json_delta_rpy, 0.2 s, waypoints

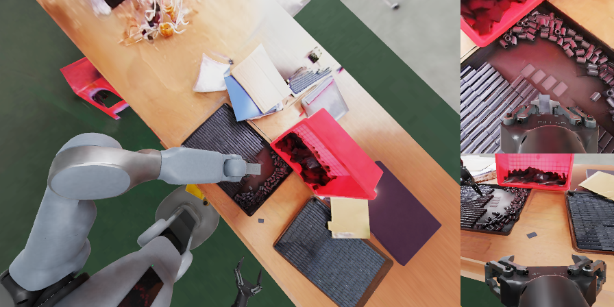R 299 -329 105, 78 22 -59, 26 -96 -1, 103. L 601 23 60, 25 -24 -94, -69 -72 0, 19. Camera 516 109 829, 7 6 -100, 76 -65 1

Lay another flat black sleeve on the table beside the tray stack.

{"left": {"position": {"x": -20.9, "y": -58.6, "z": 13.4}, "rotation": {"roll": 0.0, "pitch": 0.2, "yaw": 0.2}, "grip": 0.13}}
